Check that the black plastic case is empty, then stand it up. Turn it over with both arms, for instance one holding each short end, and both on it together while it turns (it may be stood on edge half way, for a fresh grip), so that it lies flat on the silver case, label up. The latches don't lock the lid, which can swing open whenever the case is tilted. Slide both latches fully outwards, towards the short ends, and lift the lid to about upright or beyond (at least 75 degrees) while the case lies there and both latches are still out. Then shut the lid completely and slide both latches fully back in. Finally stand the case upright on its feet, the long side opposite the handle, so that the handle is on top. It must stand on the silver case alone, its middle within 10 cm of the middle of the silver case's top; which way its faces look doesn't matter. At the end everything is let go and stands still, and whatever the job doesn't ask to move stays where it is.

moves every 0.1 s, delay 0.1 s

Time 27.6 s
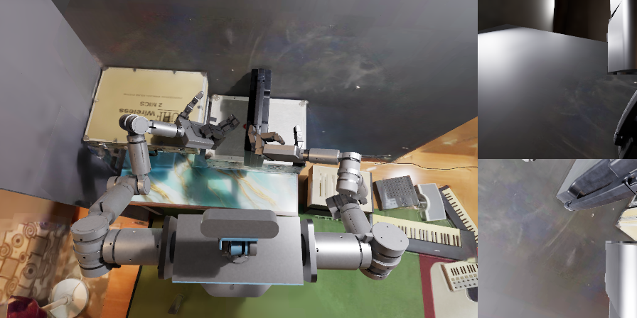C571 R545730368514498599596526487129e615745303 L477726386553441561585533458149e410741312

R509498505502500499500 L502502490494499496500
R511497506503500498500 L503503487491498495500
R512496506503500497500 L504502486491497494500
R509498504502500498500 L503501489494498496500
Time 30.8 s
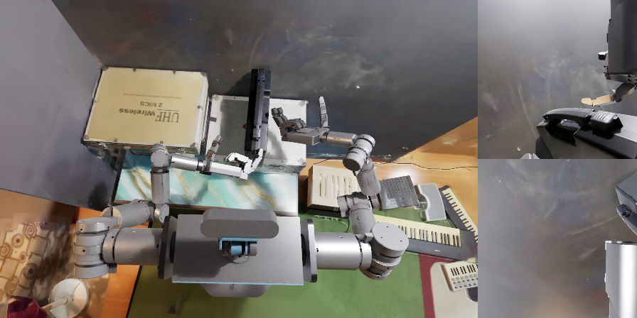C571 R569733396490450586599490506148e626745301 L496741355520490598594475478131e425755289

R503506510504498496500 L509508494495498498500
R504506511504498496500 L509508494494498498500
R504506511505498496500 L510508493494498498500
R504506512505498496500 L510508493494497498500e496504495
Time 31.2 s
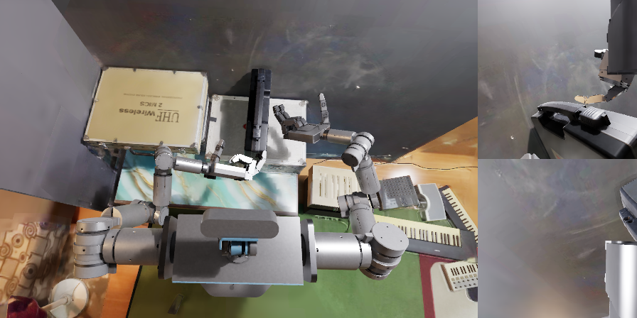C571 R570734401485445582598484508148e626745301 L499744353516497599594471484131e425756287

R503504507503499498500 L506505495496498498500e491503500
R503505507503499498507 L507506496497499499494
R502506510504498497507 L509509497494498498494
R503507512504498496500 L510509496493497498500
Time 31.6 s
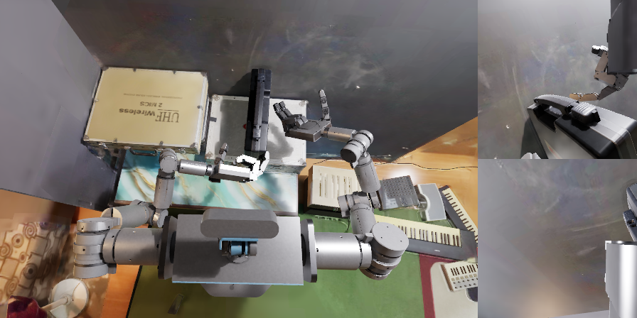C571 R571736404479440577597479510153e626744301 L503747351512504599594467490127e424757286

R503506512505498496500 L510510496494496498500e497502497
R503505511505498497500e495501502 L510508496495497498500e493503499
R501506510504498497500 L508509498495497498500
R499506510504498497500 L508509498495497498500
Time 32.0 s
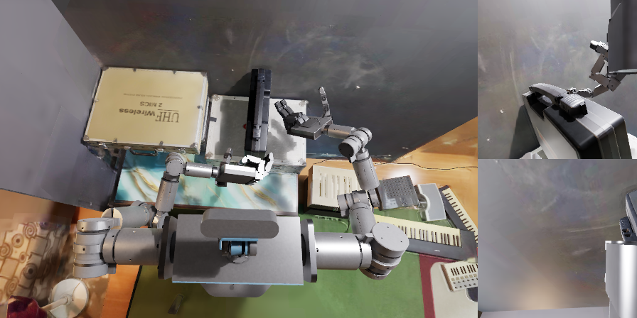C571 R572739409473436572595473512155e625744302 L507751350507513599593464498126e424757283

R500505509505499497500 L508509498495497499500
R500505508504499497500 L508508499495497499500e496500502
R499505508503498497500 L507507499496497499500e493501504
R500505507503499498500 L506506499497498500500
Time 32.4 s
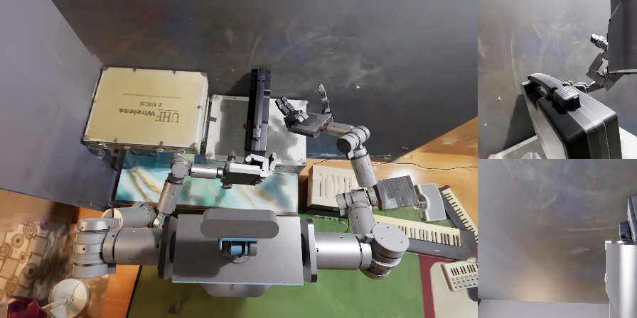C571 R572741413468433567594467512155e624743303 L510754349502521598592462506126e425758282

R500503506503499498500 L505506499497498500500
R500503503 L503502500
R500503503501500500507 L503502500498499499493e493500505
R498502504502499499507 L503504500497498499493e492501506
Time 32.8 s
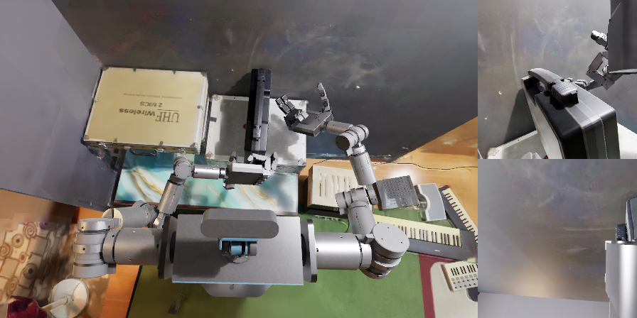C571 R572742415465431563593465512160e623742304 L512756349500526597592461510122e425758282

R498503504502499499500 L503504500498498500500
R498502503502499499500 L504504501
R498503503502499499500 L503504500498499500500
R498502503 L502503500498498499500e495500505
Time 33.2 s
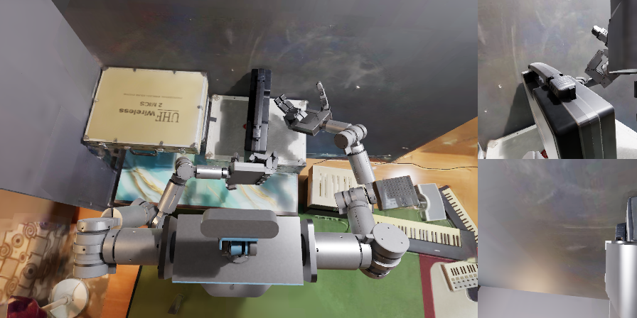C571 R571743417463430561592463512162e622742304 L513758350497528596591462514120e424758283

R498502503501499499500 L503502501498498499500e493500506
R499501502 L502503500
R500502502501500500500 L502502500
R499502502502499500500 L502502500499499500500
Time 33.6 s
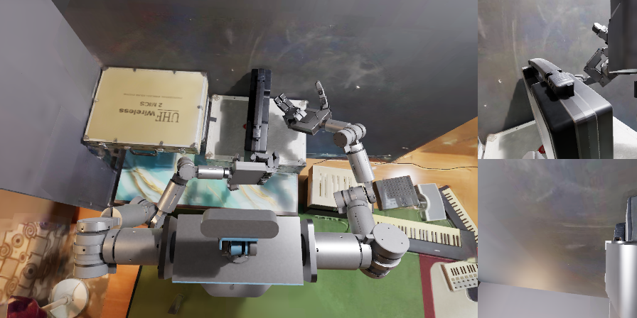C571 R570743418462429559591461513162e622741305 L514759350496530595591461517120e422757284

R499502502 L502502500
R499501502 L501502500499499500500e494499506
R499501502501500499500 L501502500e493499508
R499501502 L502502500499500500500
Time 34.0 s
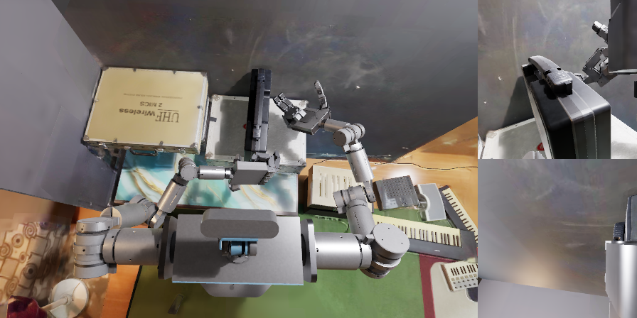C571 R570744419461428557591461513162e621741306 L515760350494532595590461519120e422757285

R499501501501499500500 L502502501
R499501501 L501501500499499500500
R500501502501500499500 L501502500
R499501502 L502502500499499500500e495499505
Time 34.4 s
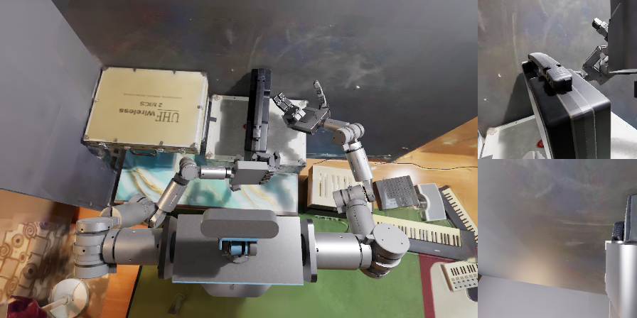C571 R569744419460427556591460513162e620741306 L516761350493534594590462520120e421757286

R499502502e494501501 L502501500e495499506
R499501501501499500500 L501501501500500500500
hold
hold
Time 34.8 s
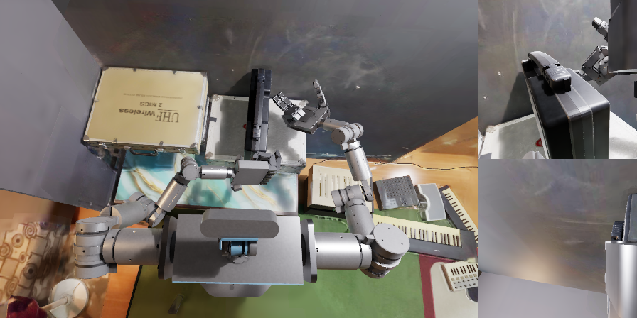C571 R569745420458427554590458514162e619741306 L516761350493535593590461522120e421757287

hold
hold
R500500501 L499502505
R500500502 L499504511
R499501502499501499500 L498504514
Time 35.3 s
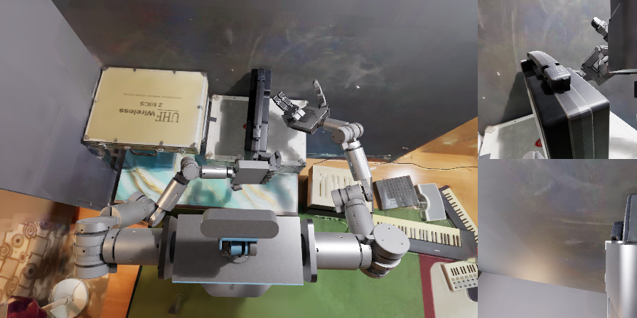C571 R569745420458427554590458514162e619741306 L516762351493535594590461521120e421756288

R499500501 L498504514
R499499501 L498504513499501500500
R499500502 L498504513e496494512
L499502510e495495510
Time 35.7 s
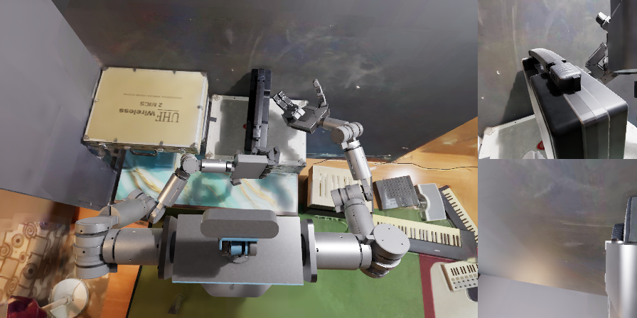C571 R569745421459428555590458513162e619740307 L516763357494536593590461521120e421755290

R498501500 L500503510
R497500500 L501503511
R497500500 L501504512
R498500501 L501503513
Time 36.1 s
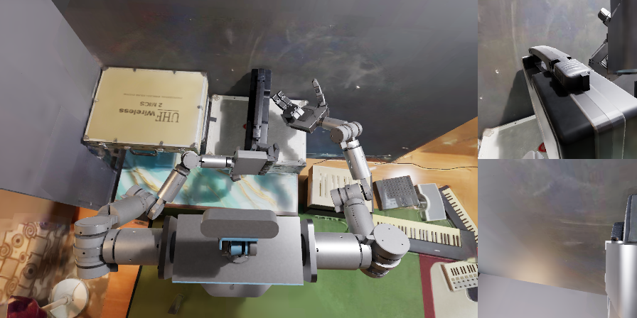C571 R568745421458428555590458513162e618740307 L516765362494535593590462520120e421753294

R498501501 L500502509
R498501500 L503500505499500502475
R497500500 L507499503498501504475
R496500500 L508497501498501504472
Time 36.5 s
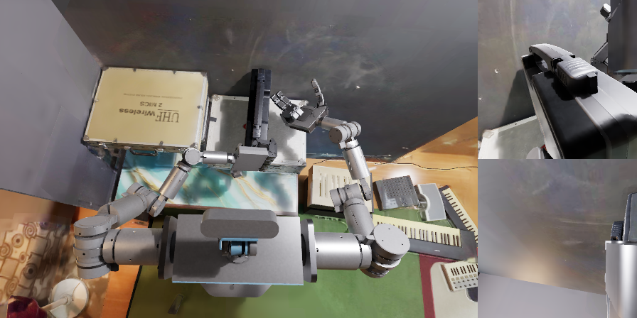C571 R567745421458428555590458513162e617740307 L517766365493537593591465521097e423749297

R496500500 L508497500498500504478e502487513
R496501500 L507497500499501503476e500488512
R497500501 L505497500500501503482
R499499499500501499500 L501493501499505504486
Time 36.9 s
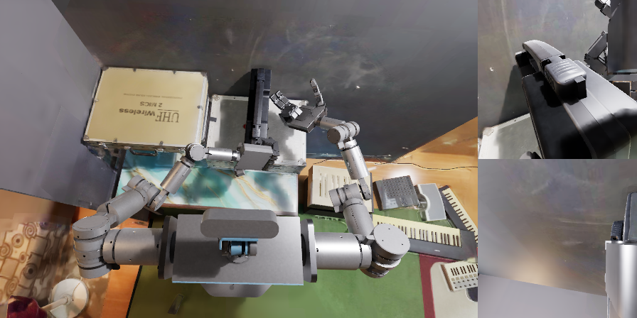C571 R566745421459428555590458513162e617740307 L519766366491540591593470522080e424744301

R502498497499502498500 L498488503497510505488
R503497496499503498500 L497486504497510505489
R502498497 L499489504499506503489
R503500493499502499500 L498495501501507504490
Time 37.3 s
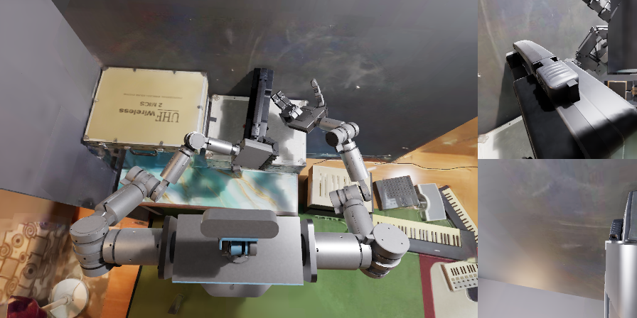C571 R566744420460429558590457510162e617741306 L519762366499543590597478512076e426736308

R506500489498504498500 L496496498502512507490
R504501492499503498500 L496496499502510505490e498479512
R504501492498503498500 L497497499503509505490e498482510
R505501488498504498500 L495499498504511507490
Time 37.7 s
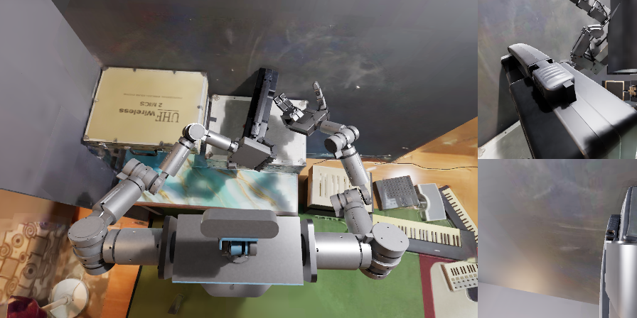C571 R568744417461431562589455506162e619744303 L517761365509542590599485498076e426728312

R504501489499504498500e497510492 L496499499504510506490
R504502489498504498500e496509493 L497499498504509506490
R504502488497504498500 L497500497505510507490
R504502488498504498500 L498500497505510506490
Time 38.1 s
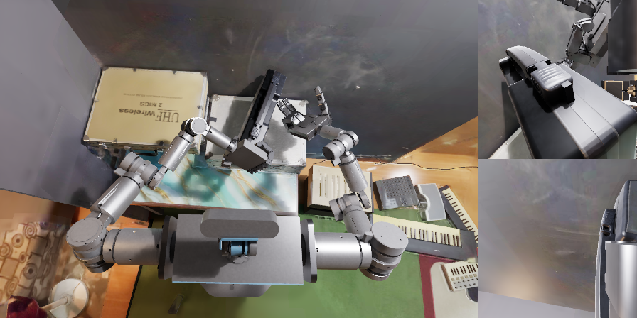C571 R570745412463435567588452502162e618748300 L515761364518538591598496482076e428720315

R503503489498505498500 L498501497505509506490
R503504488497505497500 L498502497506510507490
R503503489498504498500 L498502497506509506490
R503504489499504499500 L498503496506509505490e505498498
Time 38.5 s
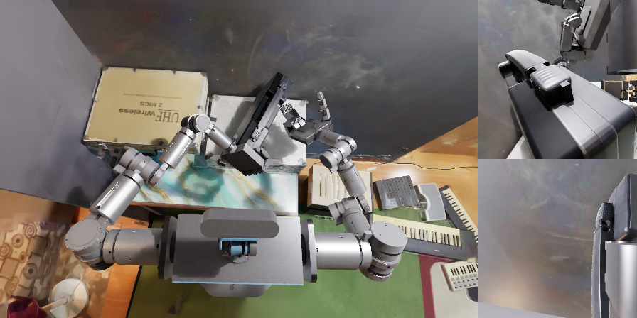C571 R572746407467439572586450497162e618750298 L514762363528533590595508468076e430713315

R502506488498504498500 L498505495506509505490e506500497
R501506487498504498500 L499505495506509505490
R500503492 L500502497504506503490
R500504493499502499500 L499504497504504504490
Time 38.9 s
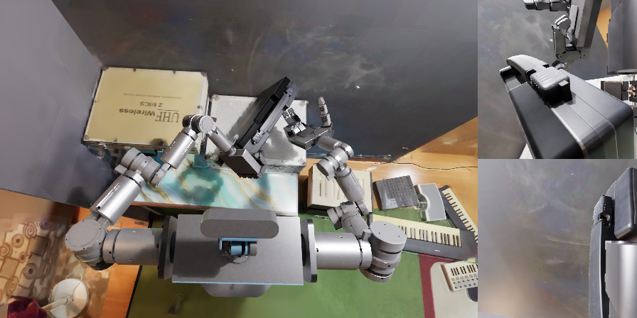C571 R573748402470442575585448493162e617753294 L512764361537527589589518458076e432712314

R501507490498504499500 L499507495506506506490
R500508489498504499500 L499509494506507506490
R499506492499503499500 L499506495505506504490e505508496
R499506492498502499500 L499507495505505504490e505512495
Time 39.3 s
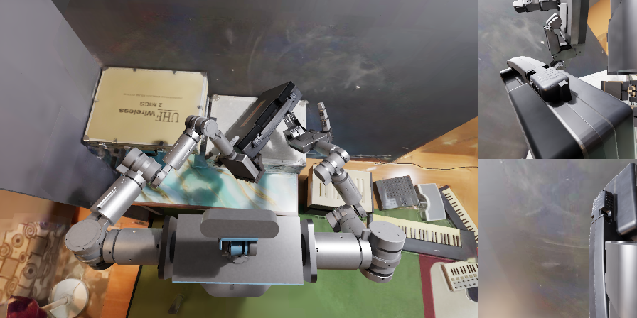C571 R574751398473444578584446490162e616755292 L512767359542523588584528453076e433712314

R499508491498502499500 L499512493505505505490
R499508491498503499500 L500512492506506506490
R499508491498502499500 L500510493506505505490
R499508492499501499500 L499510494506504504490
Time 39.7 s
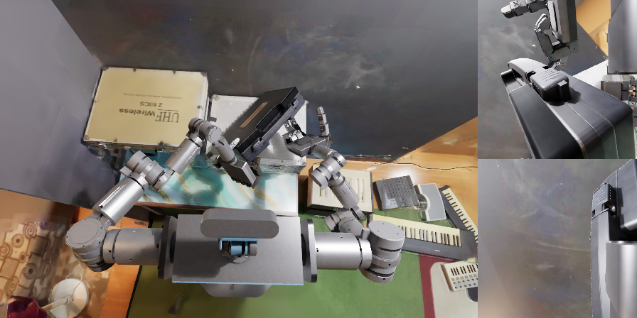C571 R574754394476446581582445488162e614757290 L511771357546519587578538450076e434717312

R499510492 L499511493506505504490
R500510492499501500500 L499512493506505504490
R500510492 L500513493507504504490e501516493
R500507494500501499500 L500510495505503503490e501513494
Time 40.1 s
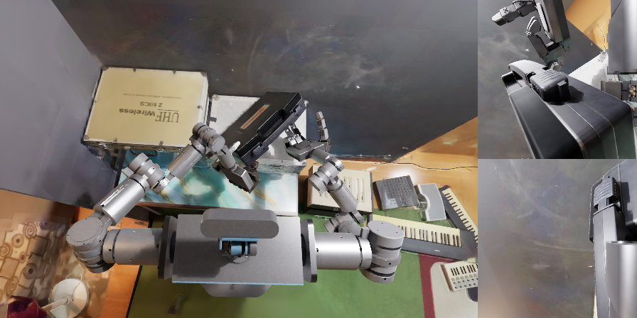C571 R574758391477447582582444487162e614759286 L510776354551514585572548449076e433722311

R500508494e496505491 L500509494504503503490
R500510493 L499511494506503503490
R501511492 L499513494506503503490
R501511493 L499514494506503504490
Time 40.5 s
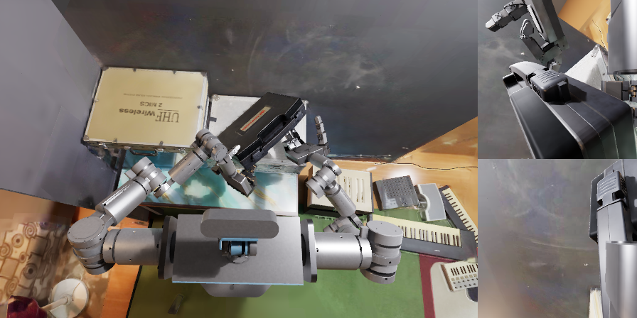C571 R573761388477448582581444487162e613761282 L510780352553510584567555451075e433727308

R501511493 L499513494506503503490
R501507495 L500508496504502502490
R501507496 L500508496504501502490
R501509495 L498511495506502502490
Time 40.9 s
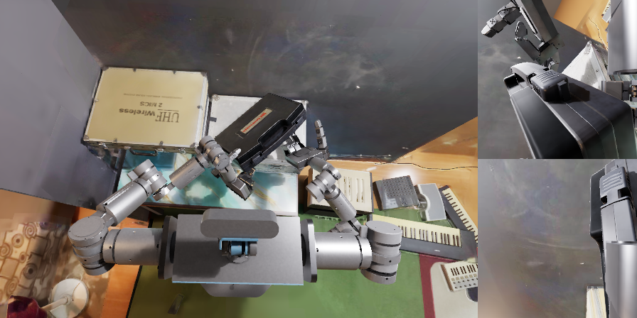C571 R574765385477448582582444487162e614763278 L509785350556506583564561453075e432731307

R501511494500500501500 L499513494506503503490
R501511493 L499514495506503503490
R501511493 L498513495507502503490
R501507496 L499508496504501502490
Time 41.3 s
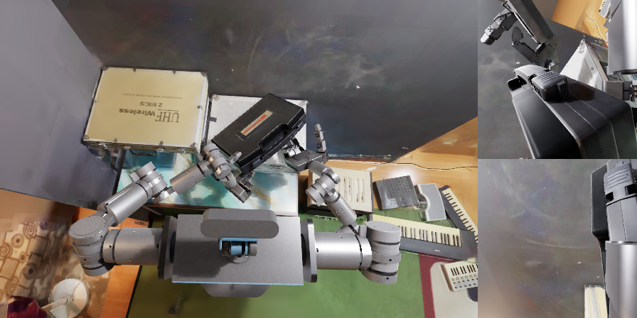C571 R574769382478447582582445487162e615764273 L509790348559500581559568457075e431734305

R500507496501499500500 L499508497503502501490
R501509496 L498511497505503502490
R502511495 L498512496505503503490
R501509496 L498511497505502502490
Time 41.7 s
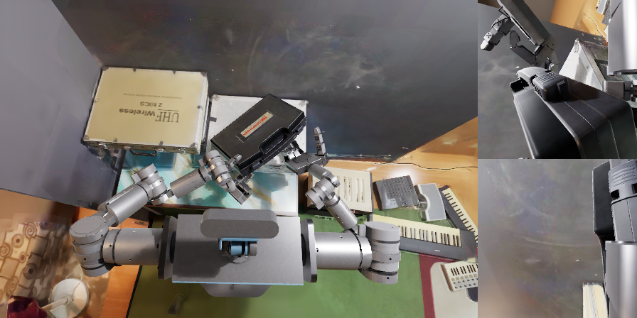C571 R575773380477446581582445487162e616765269 L509794347562496579556572460075e430737303

R500508496 L499509497505502502490
R501508496501500500500 L499508497504502502490
R501506497 L499507497
R500506498 L499506498502501501490
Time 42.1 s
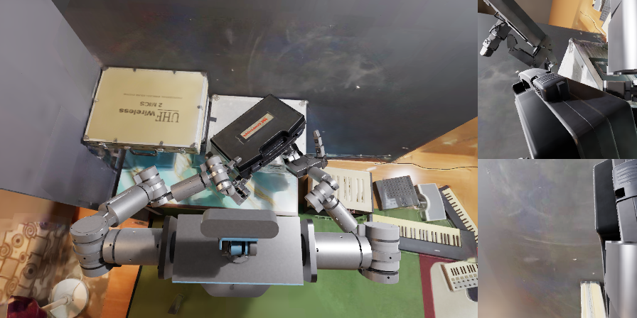C571 R575776379477446581582445487162e616766266 L508798346564492576553576463075e429739302

R500506498500499500500 L499506499503501502490
R501505498 L499506498503501502490
R501505499501499501500 L498506498503502501490
R500504499 L498505499
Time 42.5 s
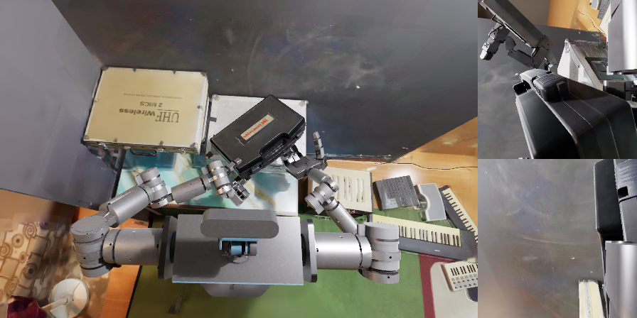C571 R575778378476445580583445487162e617766264 L508800345566490575551579466074e429740301

R500504498 L498505499501501501490
R500503499 L499504499502501501490
R500503499 L500503499
R500503499 L500504499501501501490
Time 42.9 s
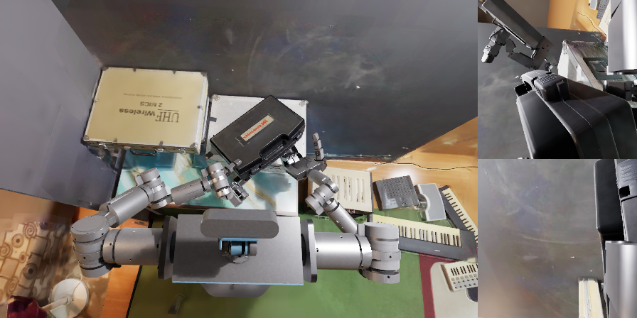C571 R575780377476445580583446487162e618766263 L508801344567489573550580467074e428741300

R500503499 L500503500
R500502499501499500500 L499502500501500501490
R500502500 L499502499502501501490
R500503500 L500503499
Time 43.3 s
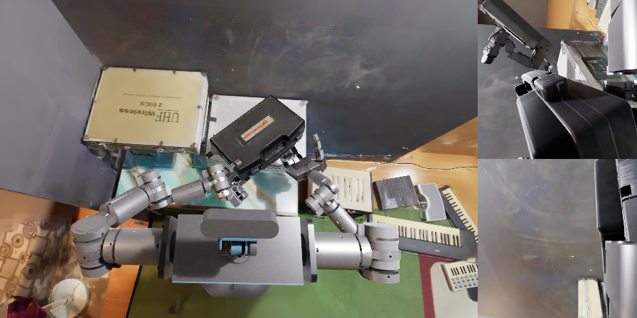C571 R575781377476444580583446487162e618766262 L507803344568488573548581468074e428742300

R500502499 L499503499
R500502499 L499503499501500501490e500506494
R500502500 L500502500e501506494
R500502500 L500503499501501500490
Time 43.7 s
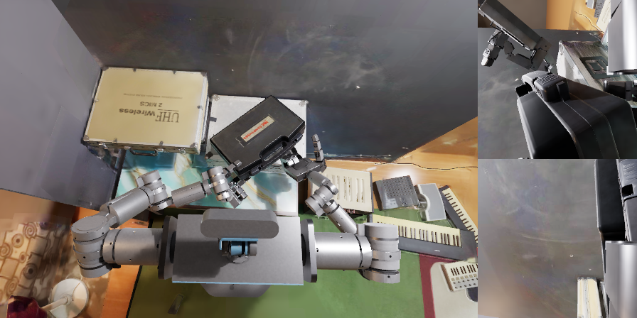C571 R575782376476444580583446488162e618766261 L507804344569487571547583469074e428743299

R500502499 L499503499
L499503499
R500502499501499500500 L499502500501500501490
L500501500
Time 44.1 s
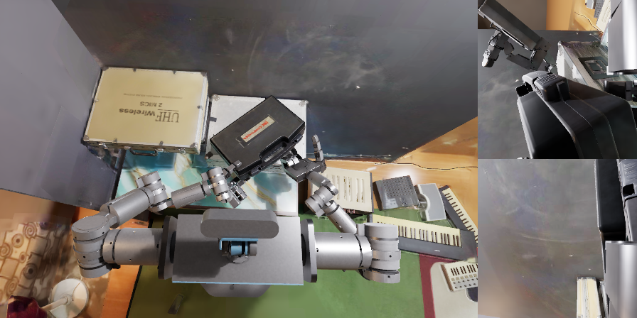C571 R575783376476444579583446488162e618766260 L507805344569487571547583470074e428744298

hold
hold
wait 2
R500499495 L497501499501502501490
R501498489 L493502499501504502490
